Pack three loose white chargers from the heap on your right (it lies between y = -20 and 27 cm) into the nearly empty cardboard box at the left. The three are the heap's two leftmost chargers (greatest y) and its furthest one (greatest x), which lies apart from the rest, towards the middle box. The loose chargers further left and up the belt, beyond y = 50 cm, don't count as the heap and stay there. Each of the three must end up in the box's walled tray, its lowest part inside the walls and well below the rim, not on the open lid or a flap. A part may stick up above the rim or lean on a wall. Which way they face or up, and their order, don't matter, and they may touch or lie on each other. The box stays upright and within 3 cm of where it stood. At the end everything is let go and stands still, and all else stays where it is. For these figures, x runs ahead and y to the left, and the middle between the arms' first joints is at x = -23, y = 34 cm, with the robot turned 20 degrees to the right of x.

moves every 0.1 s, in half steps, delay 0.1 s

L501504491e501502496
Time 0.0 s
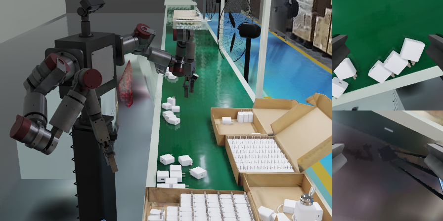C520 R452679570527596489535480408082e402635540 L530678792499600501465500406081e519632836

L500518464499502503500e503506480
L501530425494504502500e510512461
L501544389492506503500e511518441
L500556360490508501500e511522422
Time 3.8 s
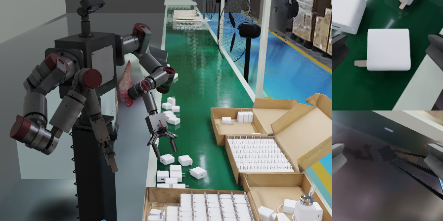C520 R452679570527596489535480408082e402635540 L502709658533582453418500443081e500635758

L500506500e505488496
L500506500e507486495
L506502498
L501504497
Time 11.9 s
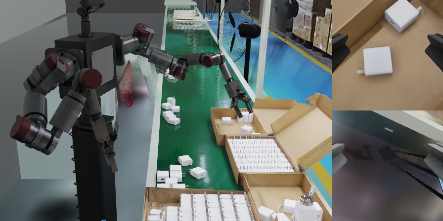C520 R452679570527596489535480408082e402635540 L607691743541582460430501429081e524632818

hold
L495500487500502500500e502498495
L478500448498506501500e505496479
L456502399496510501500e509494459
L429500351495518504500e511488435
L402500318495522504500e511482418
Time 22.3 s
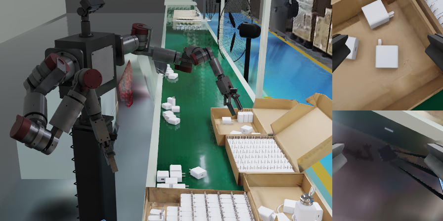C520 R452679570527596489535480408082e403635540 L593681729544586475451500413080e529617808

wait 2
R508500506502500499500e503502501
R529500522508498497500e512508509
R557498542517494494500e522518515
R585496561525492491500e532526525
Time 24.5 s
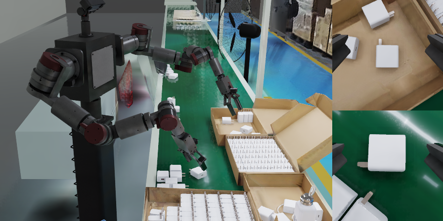C520 R535706629538587532562501422082e442649587 L593681729544586475451500413080e529617809

hold
hold
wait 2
R503506501497500503500
R505512502494502506500
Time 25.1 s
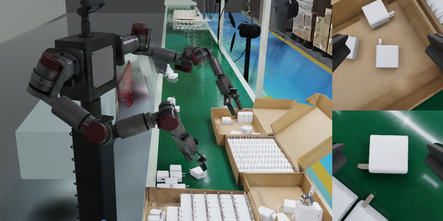C520 R535706629538587531562501422082e443649588 L593681729544586475451500413080e529617809

R508510506493504509500
R508508504494504508500
R506504504496502506500
R503506503
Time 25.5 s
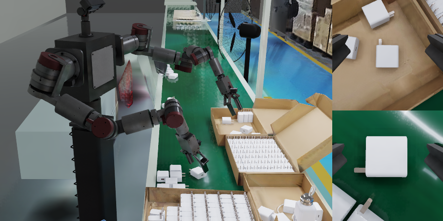C520 R537708629534590527560501420082e447645592 L593681729544586475451500413080e529617809

R501508504e498504518
R501508502e496508518
R501508504
R501508502
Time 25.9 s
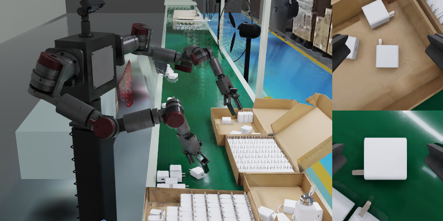C520 R537709630533591525560500420082e447645595 L593681729544586475451500413080e529617809

R501506502
R501506502
R501506502
R500506500
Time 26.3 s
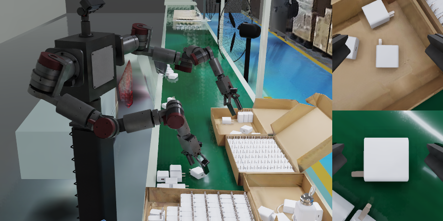C520 R538711630533591526560501420082e447645596 L593681729544586475451500413080e529617809

R500504500
R500506500e496506514
R501506502e497506516
R499506504
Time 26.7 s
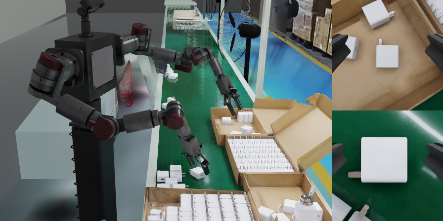C520 R538712630533591525560500420082e447645597 L593681729544586475451500413080e529617809

R499506503
R500506500
R500506500
R500504500
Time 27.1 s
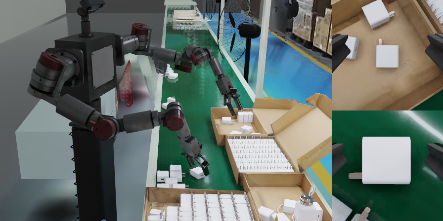C520 R538713630533591526560501420082e447646597 L593681729544586475451500413080e529617809

R501502502500500500460
R500502500500500500460
R500500500500500500460
R500500500500500500460
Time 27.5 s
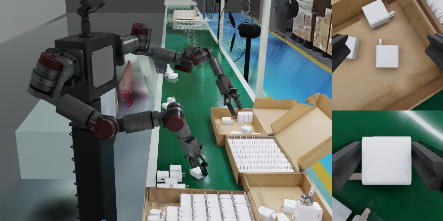C520 R538713631533591526560501420048e447646598 L593681729544586475451500413080e529617809

R500500500500500500460
R500500500500500500460
R500500500500500500460
hold
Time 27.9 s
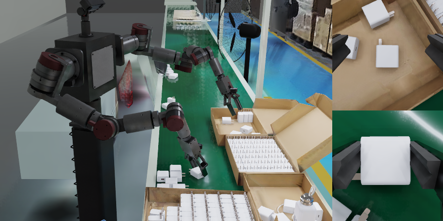C520 R538713631533591526560501420048e447645598 L593681729544586475451500413080e529617809

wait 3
R500472500
R499444503
R496414514499510498490
R492394524499520498490
R494436519499510498490
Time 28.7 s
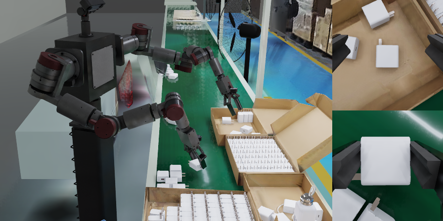C520 R536698633535591523553501415048e449644598 L593681729544586475451500413080e529617809

R500480506
hold
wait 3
R493508522498502501490e499504515
R470524576497506503490e488520551
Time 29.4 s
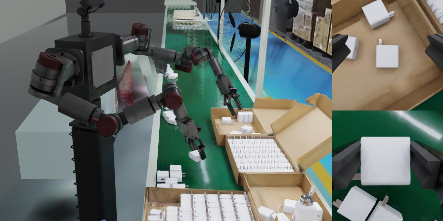C520 R537695634536591521551500414048e449644603 L593681729544586475451500413080e529617809

R444532636497510503490e475534591
R426526670498512501490e463538613
R426510664501510497490e457530606
R447500616503506497490e466518573
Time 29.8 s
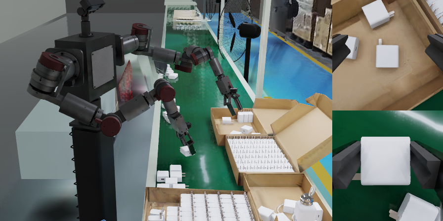C520 R524699664537591517543500410048e444648617 L593681729544586475451500413080e529617809

R475498551e483508531
R492500513
hold
hold
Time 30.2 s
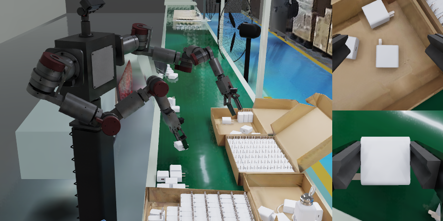C520 R521700670538591517542500409048e440651624 L593681729544586475451500413080e529617809

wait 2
R502526499e492510496
R502574499e475528494
R497586499e470532494
R494548500e482518496
R496516499
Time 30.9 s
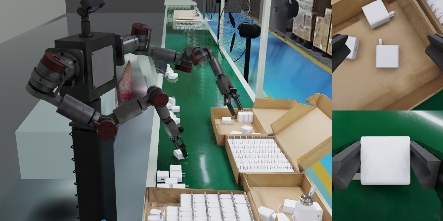C520 R520713670537591517542500409048e437654623 L593681729544586475451500413080e529617809

hold
hold
hold
R500500500500500500517
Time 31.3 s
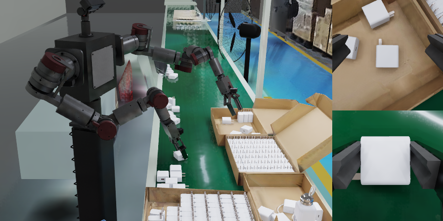C520 R520712671537591518542500409048e437655623 L593681729544586475451500413080e529617809

R500500500500500500517
R500498500500500500515
hold
hold
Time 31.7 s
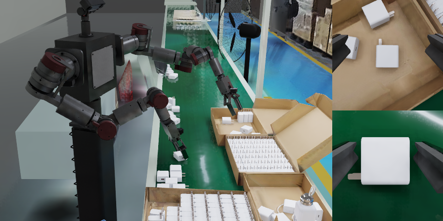C520 R520712671537591518542500409063e437654623 L593681729544586475451500413080e529617809

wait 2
R500472500500500500506
R497444499500500500506
R487414494502500499518
R476396487500500500515
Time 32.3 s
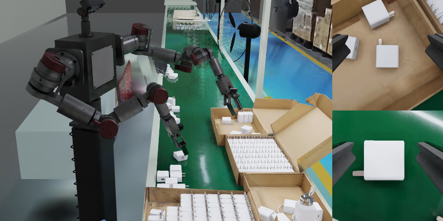C520 R519705670537591517542500409070e439653623 L593681729544586475451500413081e529617809

R487434492499500498510
R499478498
hold
hold
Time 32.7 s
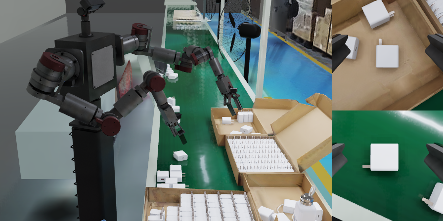C520 R518693669539591517542500409082e441650622 L593681729544586475451500413081e529617809

hold
R497498486503500501500e500502489
R490492446508502504500e500512458
R477486393511506507500e495522419
R461482346510506505500e484528387
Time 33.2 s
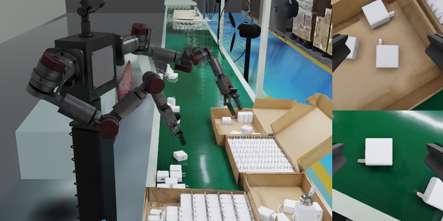C520 R515691658536591521541505409082e440652613 L593681729544586475451500413081e529617809

R442476321504504501500e468528367
R424476313497502499500e458522362
R418478325490500497500e452512375
R423484359486498496500e454504399
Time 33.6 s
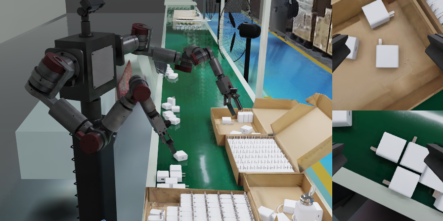C520 R501685623538590522541505409082e435656591 L593681729544586475451500413081e529617809

R448492412489498498500e467500437
R478498461e486500473
R494500489
hold
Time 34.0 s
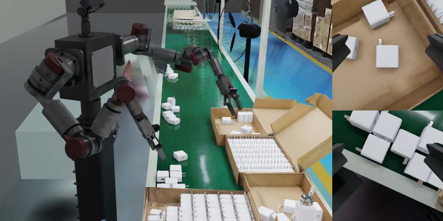C520 R494684612538591518542500409082e430657581 L593681729544586475451500413081e529617808

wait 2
L483506474500506500500e500502489
L437524410501518502500e499502454
L374544339499534504500e494500411
L311558293502548506500e483498379
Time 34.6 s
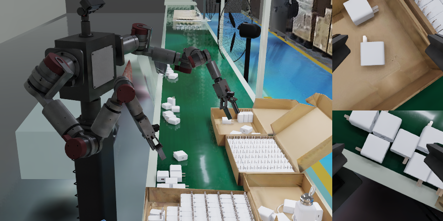C520 R494684612538591518542500409082e430657581 L580687713539587471441500419081e528617798

L266566292505556507500e467494359
L247564315506556504500e455490359
L261560361505550502500e447488374
L303548408504542501500e449490403
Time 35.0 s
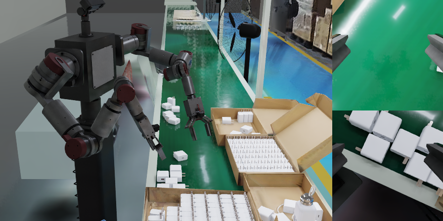C520 R494684612538591518542500409082e430657581 L531701676523590462415500447081e522616775

L377528452504526501500e464494440
L449510482502510499500e483496474
L490502495
hold
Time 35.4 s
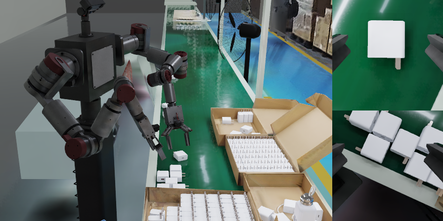C520 R494684612538591518542500409082e430657581 L516705670519591462410500457081e516615765

hold
hold
L499506498
L503512497
L504514499
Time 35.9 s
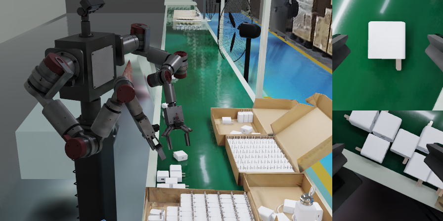C520 R494684612538591518542500409082e430657581 L516706669519590462410500456081e516616765

L502514499501502502500
L501512497
L499508498
L499508498
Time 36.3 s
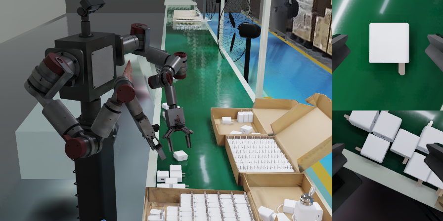C520 R494684612538591518542500409082e430657581 L517708669518590461410500457081e516617765

L499510498
L500510500
L500508500
L499506498
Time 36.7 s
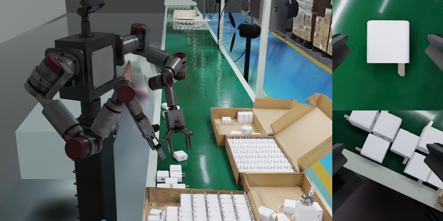C520 R494684612538591518542500409082e430657581 L517709669518591462410500457081e515617764

L499506498
L499506498
L500506500
L499506498
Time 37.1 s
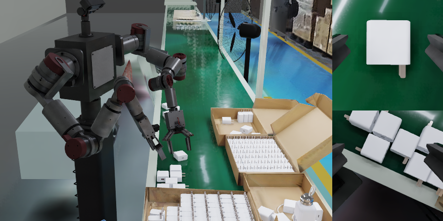C520 R494684612538591518542500409082e430657581 L517710669518591462410500457081e515618764

L499506498
L500506500
L500506500
L499504498
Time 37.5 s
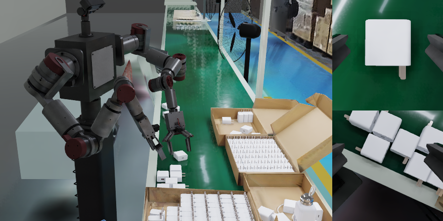C520 R494684612538591518542500409082e430657581 L517712668518591462410500457081e515619764

L499504498
L500506500
L500506500
L499504498
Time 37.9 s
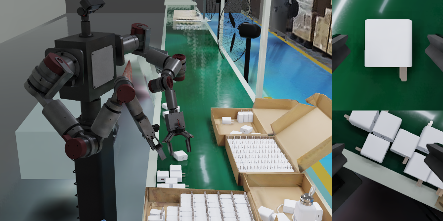C520 R494684612538591518542500409082e430657581 L517712668518591462410500457081e514619764

L497502499500500500460
L498502501500500500460
L500502500500500500460
L500500500500500500460
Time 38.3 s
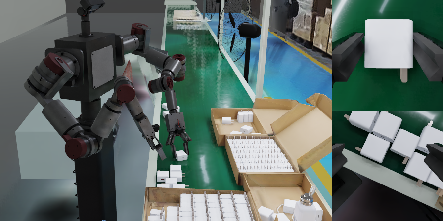C520 R494684612538591518542500409082e430657581 L517713668518591462410500457050e514619763

L500500500500500500460
L500500500500500500460
L500500500500500500460
hold
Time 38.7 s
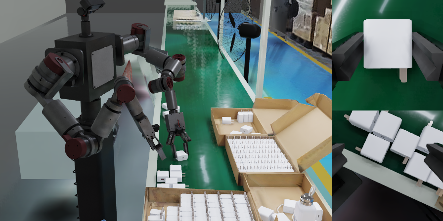C520 R494684612538591518542500409082e430657581 L517713668518591462410500457050e515618764

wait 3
L501472502
L501444502
L513412508499490498490
L524394519499480498490
L517430513499488498490
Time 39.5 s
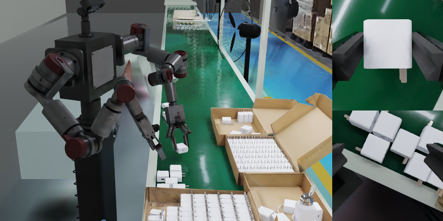C520 R494684612538591518542500409082e430657581 L519698671521591463413500451050e517613764

L509476501
hold
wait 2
L511498507e505502509
L545492525499496503490e520510533
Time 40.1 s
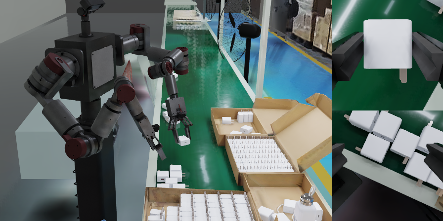C520 R494684612538591518542500409082e430657581 L521694671522590463414500450050e519610768

L593488552498488507490e536522566
L637486588496480508490e544530597
L668486628496476508490e544536625
L688486667499474504490e536536644
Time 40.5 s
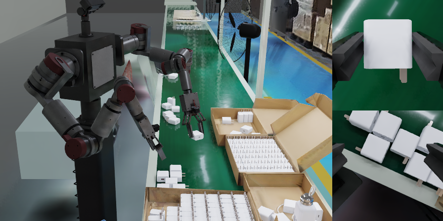C520 R494684612538591518542500409082e430657581 L545691687521590463418496442050e525614784

L687488701501472502490e522532653
L674488723502470499490e508524656
L650484729503472497490e494516646
L620482714504476494490e485508626
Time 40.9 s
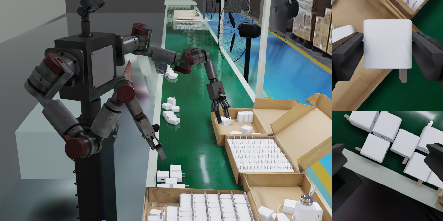C520 R494684612538591518542500409082e430657581 L580687729528590468430497429050e528619812

L582484675505482496490e481504598
L545490609503490497490e486500558
L517496543e494500525
L504500511
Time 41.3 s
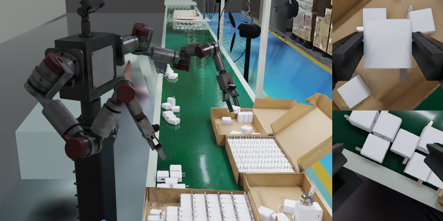C520 R494684612538591518542500409082e430657581 L592684754533590473437501423050e526620827

hold
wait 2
L503532497e497512497
L507604495500498500490e486540496
L498660501e475562496
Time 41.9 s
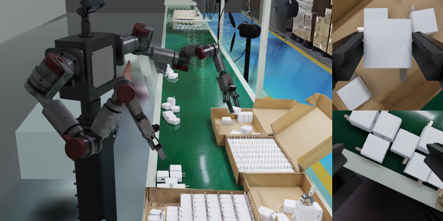C520 R494684612538591518542500409082e430657581 L594692753534590472437501423050e525623828

L487642507e477554500
L487572507e487526500
L494518502
hold
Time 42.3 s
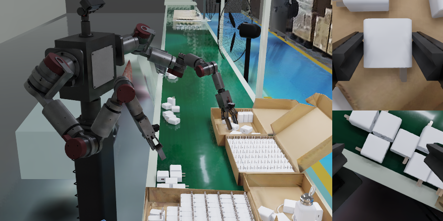C520 R494684612538591518542500409082e430657581 L592711754533591474437501423050e522630827

hold
hold
L500500500500500500515
L500500500500500500515
L500500500500500500513
